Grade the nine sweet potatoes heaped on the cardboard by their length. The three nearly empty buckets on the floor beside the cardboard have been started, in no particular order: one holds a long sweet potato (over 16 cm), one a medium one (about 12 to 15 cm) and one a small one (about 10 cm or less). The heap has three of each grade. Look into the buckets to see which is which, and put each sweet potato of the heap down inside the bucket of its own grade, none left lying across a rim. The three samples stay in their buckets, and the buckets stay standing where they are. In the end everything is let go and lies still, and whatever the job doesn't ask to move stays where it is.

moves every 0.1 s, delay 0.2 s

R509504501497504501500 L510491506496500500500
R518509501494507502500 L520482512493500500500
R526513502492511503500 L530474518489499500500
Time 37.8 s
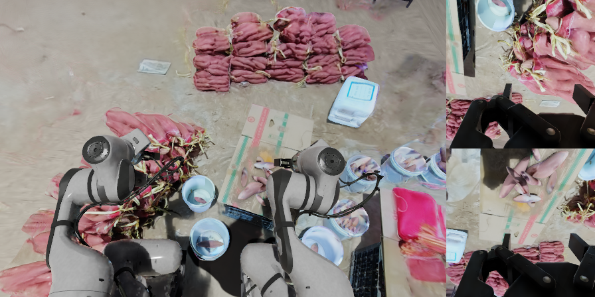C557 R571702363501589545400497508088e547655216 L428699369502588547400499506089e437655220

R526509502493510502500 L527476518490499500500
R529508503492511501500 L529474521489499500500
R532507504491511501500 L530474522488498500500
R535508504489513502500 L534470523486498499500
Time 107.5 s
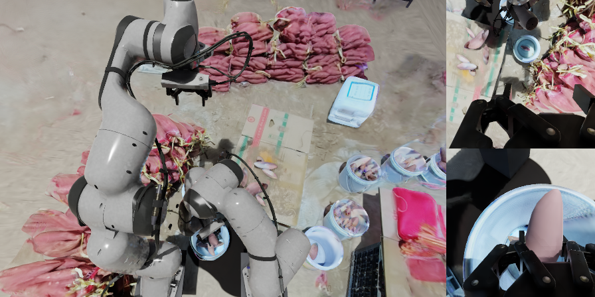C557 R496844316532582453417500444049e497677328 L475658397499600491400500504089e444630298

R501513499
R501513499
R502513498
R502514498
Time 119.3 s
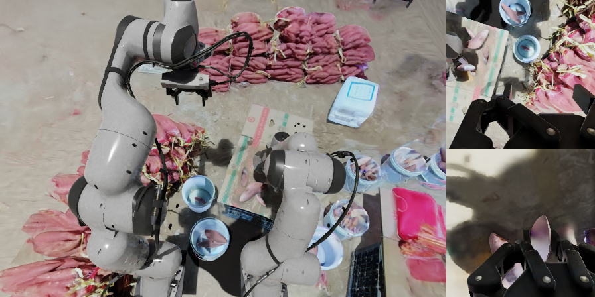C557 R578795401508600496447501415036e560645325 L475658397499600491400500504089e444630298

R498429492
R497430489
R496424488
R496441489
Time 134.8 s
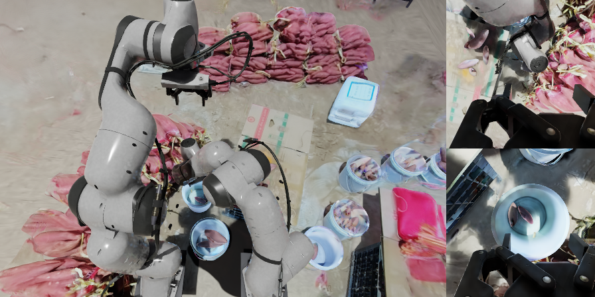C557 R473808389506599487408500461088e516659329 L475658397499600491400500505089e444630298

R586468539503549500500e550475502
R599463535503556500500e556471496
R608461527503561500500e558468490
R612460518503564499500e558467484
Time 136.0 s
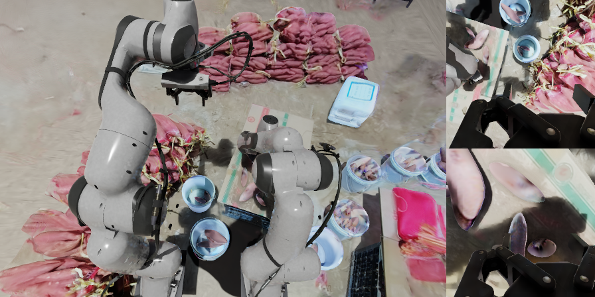C557 R554787413494600496462501592088e552645326 L475658397499600491400500505089e444630298

R503492488501508501500
R498494489501504500500
R498495490
R498495490
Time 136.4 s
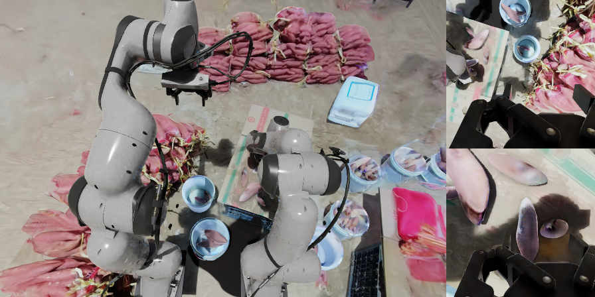C557 R561784411492600497477501597088e555643323 L475658397499600491400500505089e444630298

R498495491
R498495492
R498495494
R500497496
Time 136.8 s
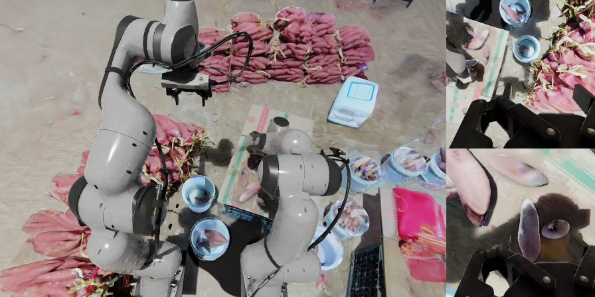C557 R561784410492600498478500598088e555643323 L475658397499600491400500505089e444630298

R501499499
R502501500
R502502501
R502502502
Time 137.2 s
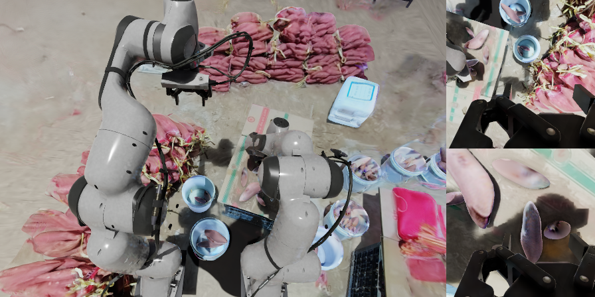C557 R560783408492600499479500598088e555641320 L475658397499600491400500505089e444630298

R502502502
R501502502
R501502502
R501502502
R501502502
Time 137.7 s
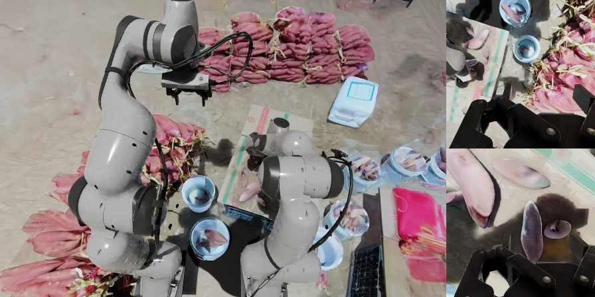C557 R560783408492600499479500598088e555641320 L475658397499600491400500505089e444630298

R501502502
R501502502
R501502502
R500501502
R500501503
R500500502
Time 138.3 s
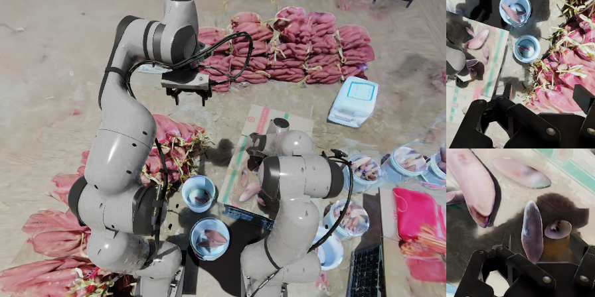C557 R561783408493600498479500598088e555641321 L475658397499600491400500505089e444630298

hold
hold
hold
hold
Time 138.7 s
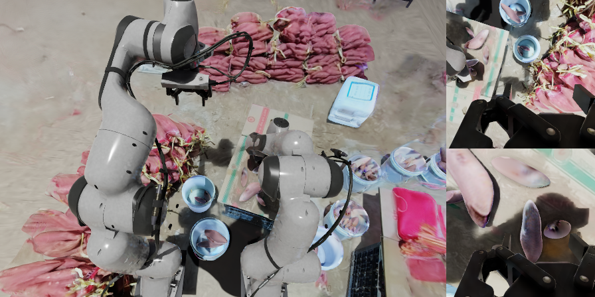C557 R561783409493600499479500598088e555642321 L475658397499600491400500505089e444630298

R498511498505498496495
R495523496510496492495
R492534491514494488500
R488540485515493487500
R490535486511495490500
R495528490506497494500
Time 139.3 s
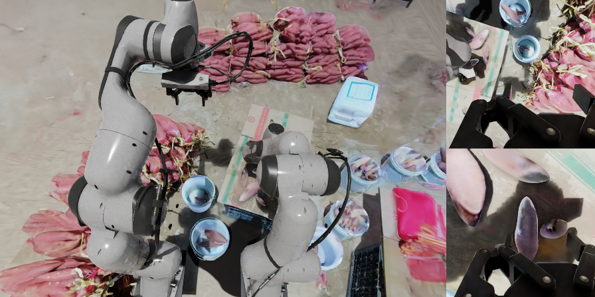C557 R560789410500600509474492596083e554643323 L475658397499600491400500505089e444630298

R501521496503499497500
R506517501
R507516502
R506517503
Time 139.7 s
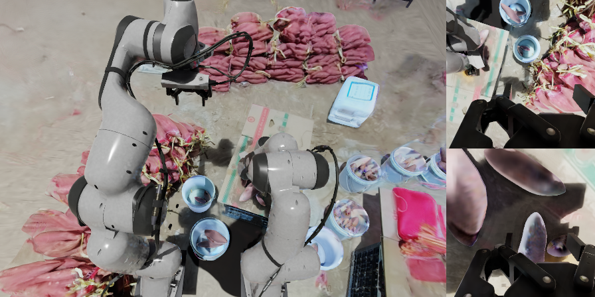C557 R557799408505599515470487595083e550647328 L475658397499600491400500505089e444630298

R505514504
R505511504
R505506503501500499460
R505502503501500499460
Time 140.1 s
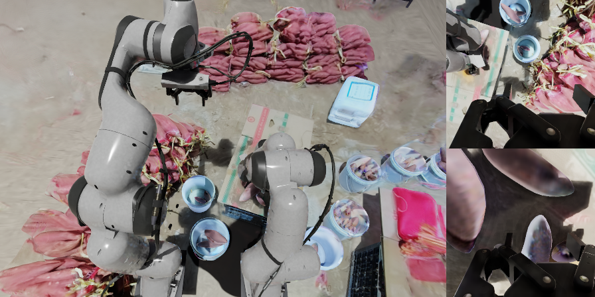C557 R558803408506599515470487594083e549650331 L475658397499600491400500505089e444630298

R505500502501500499460
R504499501501500499460
R504499501501500499460
R504499500500500499460
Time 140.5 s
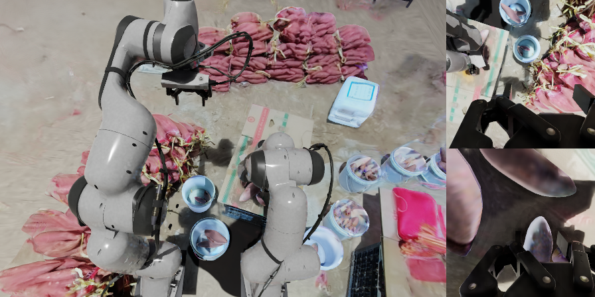C557 R558805408506599516470487594049e549651333 L475658397499600491400500505089e444630298

R503497500501500499461
R503497500501500499461
R503497500501500499461
R503497500
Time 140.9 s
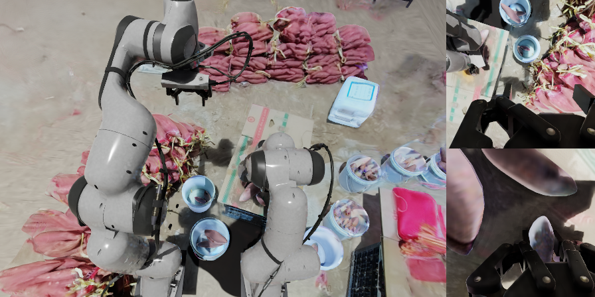C557 R558805408506599515470487594039e549651333 L475658397499600491400500505089e444630298

R503497500
R502498500
R501498499
R499492499
R498487498
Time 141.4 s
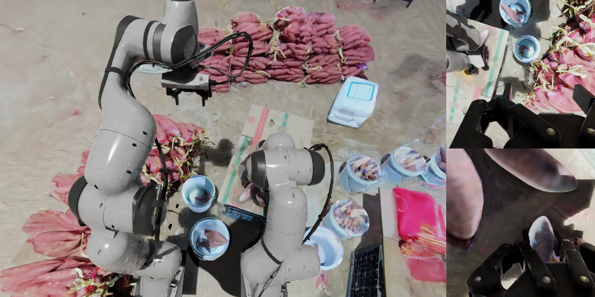C557 R559804408507598516470487594039e549651332 L475658397499600491400500505089e444630298

R499473498
R499460498
R500440495
R500424491
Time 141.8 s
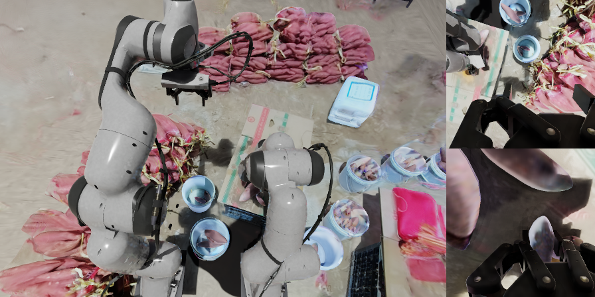C557 R559802410507598517469485594039e549649331 L475658397499600491400500505089e444630298

R499413489
R498408486
R498432485497500501490
R498459483497500501490
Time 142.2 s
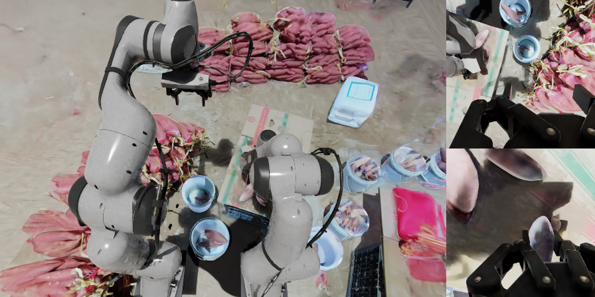C557 R560780412508598518470485594039e550640318 L475658397499600491400500505089e444630298

R498483484497500501490
R499497486497500501490
R499501488497500500490
R499499491
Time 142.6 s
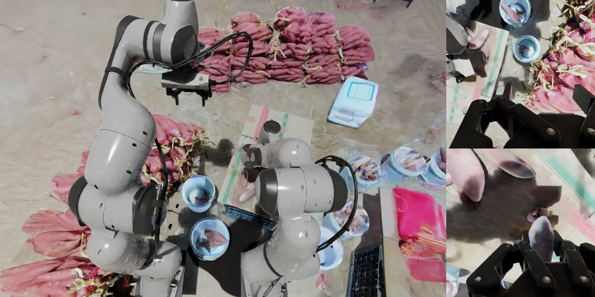C557 R559770410507598518470484594039e551635308 L475658397499600491400500505089e444630298

R499497494
R499496496
R500495498
R500496499
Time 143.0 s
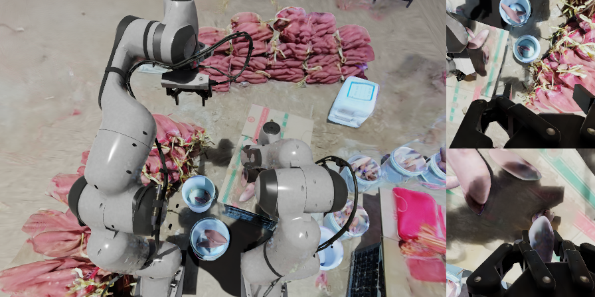C557 R559771408507598516470486594039e551635308 L475658397499600491400500505089e444630298

R500498499
hold
hold
hold
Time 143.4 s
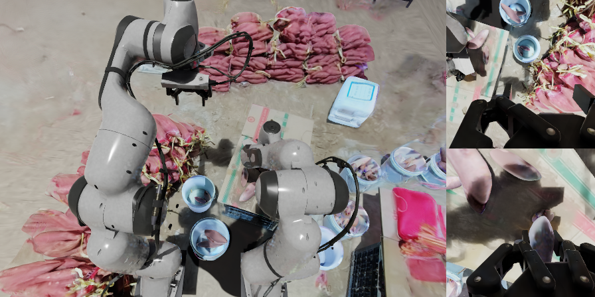C557 R559770408507598516470487594039e551634307 L475658397499600491400500505089e444630298

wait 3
R503501501500499500490e501501502
R512504498499497499490e502501503
R525509494497494497490e505502505
R542515487495489495490e509503507
R558521480493485493490e513505510
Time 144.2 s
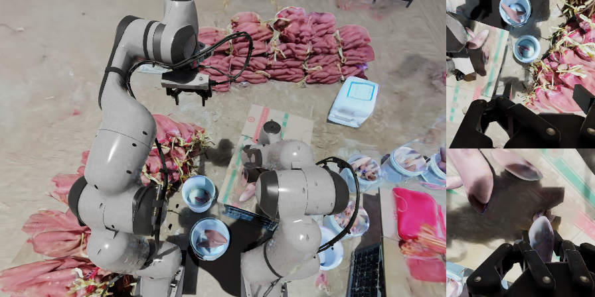C557 R561770407508598516469487594039e552634307 L475658397499600491400500505089e444630298

R571526473490481492490e518506513
R580531465488478491490e521508515
R586534457485476492490e525509516
R588537448483473493490e529510515
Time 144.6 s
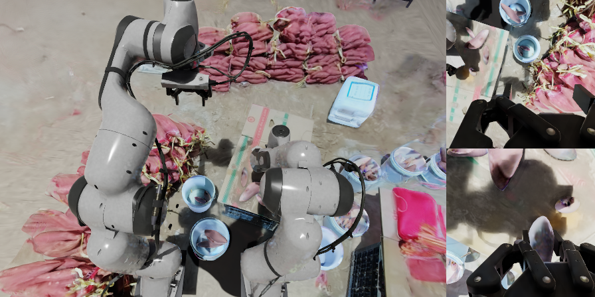C557 R579775399514599509455498589039e556635308 L475658397499600491400500505089e444630298

R588538438481471495490e532511514
R586539429480469498490e535512512
R581539421479468501490e538512509
R575538415478467503490e540513506
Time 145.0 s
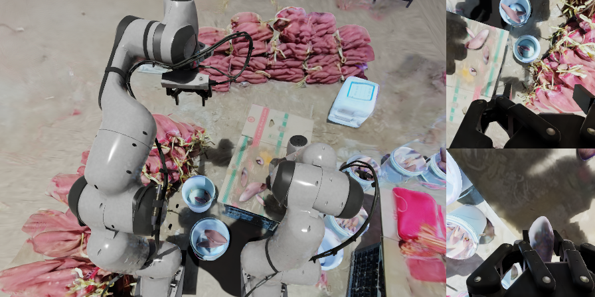C557 R606785381521598496434517573039e564637310 L475658397499600491400500505089e444630298

R567537410478466506490e542513502
R557536406478467509490e543513499
R547535405479467512490e542514496
R538533406481468514490e542514492
